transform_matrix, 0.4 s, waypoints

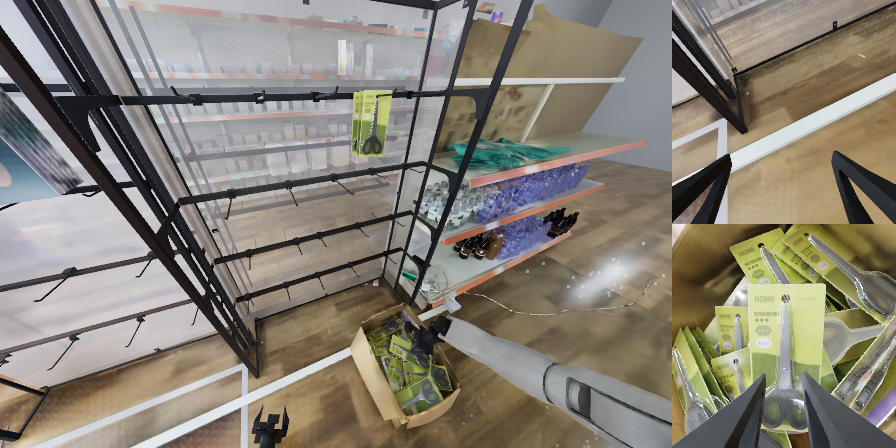R 471 -356 291, 9 39 -92, 81 -56 -15, 33. L 397 294 147, 93 -3 -37, -14 -95 -28, 89. Base. Head -9 35. Camera 158 51 1257, 80 -13 -58, -17 -99 -1
right matrix: 0.572 0.815 0.094 0.471 0.733 -0.560 0.386 -0.356 0.367 -0.152 -0.918 0.291; gripper: 0.033
left matrix: 0.345 -0.139 0.928 0.397 -0.313 -0.949 -0.025 0.294 0.885 -0.282 -0.371 0.147; gripper: 0.089
base: 0.000 0.000 0.000
head: -0.155 0.616

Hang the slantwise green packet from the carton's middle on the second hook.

right matrix: 0.563 0.823 0.081 0.477 0.747 -0.548 0.376 -0.337 0.354 -0.151 -0.923 0.252; gripper: 0.034
